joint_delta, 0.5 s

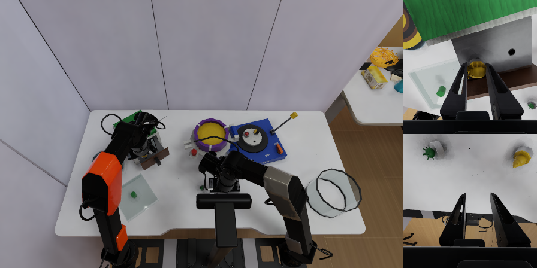R joints 56 117 -103 72 -1 54, 196 -48 83, 1 4 -100, 4 -100 -4, 32. L joints -18 105 -101 68 11 -37, 334 256 132, 24 10 -97, 36 -93 0, 24. Camera -81 49 943, 53 -2 -85, -1 -100 2

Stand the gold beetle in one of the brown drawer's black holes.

R515523437528502289500 L500500500500500500476
